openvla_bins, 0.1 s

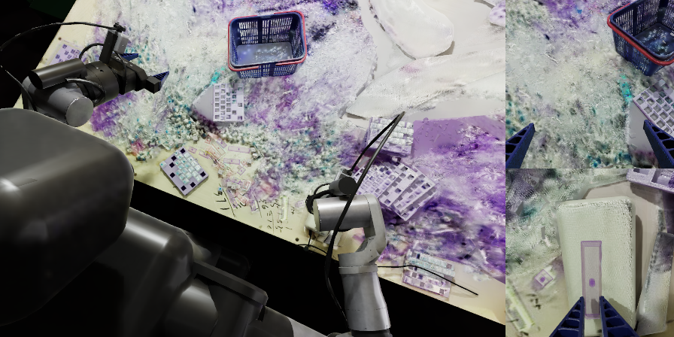R 207 126 858, 8 7 99, 90 43 -10, 16. L -278 -286 789, 44 -55 71, 85 51 -13, 103. Camera 925, 0 -22 -98

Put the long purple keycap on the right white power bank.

129 129 129 128 128 128 0 128 128 128 128 128 128 255
